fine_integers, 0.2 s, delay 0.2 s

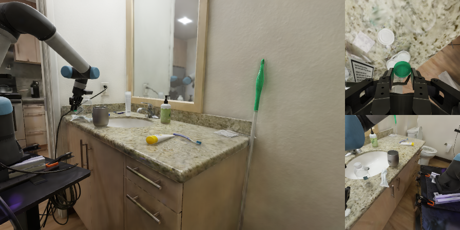R 611 206 66, -5 30 -95, -98 -18 0, 29. Camera -440 -732 230, 97 20 -15, 21 -98 3
61137,20641,6581,-22387,18736,3517,2922

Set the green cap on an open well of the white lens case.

61000,20687,4951,-22364,18752,3526,33
